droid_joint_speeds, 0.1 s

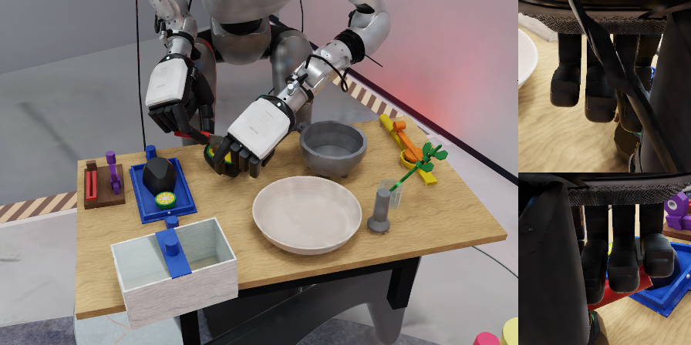R joints 39 -25 27 -31 -39 11 -61, 36 -125 244, 33 48 -81, 83 -56 1, 17, tips 5 96 210, -9 159 198, -14 78 131, -32 79 122, -51 87 115. L joints -41 32 -48 -21 59 4 -18, 85 -80 202, -60 -33 -73, -47 88 -1, 45, tips -54 -83 192, -71 -180 185, -50 -79 119, -66 -78 108, -83 -83 96. Camera 949 -281 874, -76 22 -62, 28 96 0

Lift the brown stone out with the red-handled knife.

[0.02, -0.08, -0.05, -0.05, 0.01, 0.02, 0.06, 1.00, 0.000, 0.000, 0.000, 0.000, 0.000, 0.000, 0.000, 0.000, 0.000, 0.000, 0.000, 0.000, 0.000, 0.000, 0.000, -0.59, 0.03, -0.05, 0.44, -0.36, -0.59, -0.12, 0.76, 0.000, 0.000, 0.000, 0.000, 0.000, 0.000, 0.000, 0.000, 0.000, 0.000, 0.000, 0.000, 0.000, 0.000, 0.000]
